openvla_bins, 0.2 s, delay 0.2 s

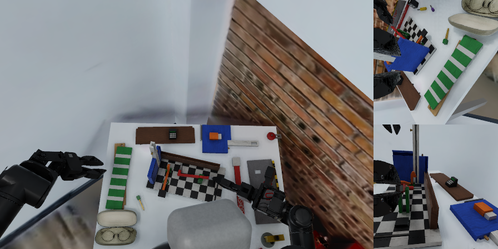R 120 228 1147, -80 -25 54, 39 46 80, 12. L -317 162 1043, 55 16 82, -50 -73 47, 26. Camera 1248, 2 -41 -91

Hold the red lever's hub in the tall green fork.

128 129 132 128 128 128 0 128 128 128 128 128 128 76
